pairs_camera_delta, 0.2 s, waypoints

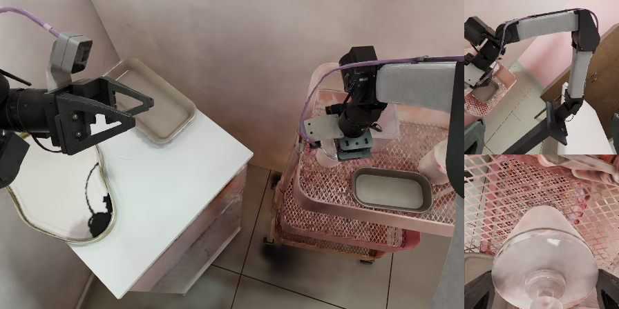R 242 -27 736, 3 36 93, -12 -93 36, 73. L -127 -56 427, 100 1 0, -1 39 -92, 89. Camera 607, -1 -40 -92

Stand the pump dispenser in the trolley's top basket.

R: position x=+3 y=+18 z=+10 rotation rx=-3.1 ry=+1.8 rz=+0.3 grip=-14 | L: position x=+0 y=+0 z=+0 rotation rx=+0.1 ry=+0.0 rz=+0.0
